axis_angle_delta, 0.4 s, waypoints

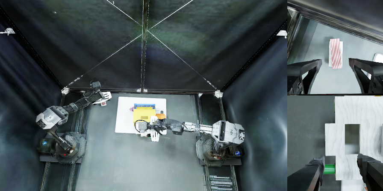R 91 -39 123, 0 42 -91, 100 2 1, 34. L 330 292 60, 32 11 -94, 34 -94 1, 58. Camera -177 10 1254, 42 -2 -91, 2 -100 3

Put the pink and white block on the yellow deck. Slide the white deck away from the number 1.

right position: -0.3 0.3 -1.0; rotation: -0.32 0.94 -0.05 1.0; gripper: 3.3
left position: -0.1 -0.1 -0.3; rotation: 0.74 0.66 0.12 0.6
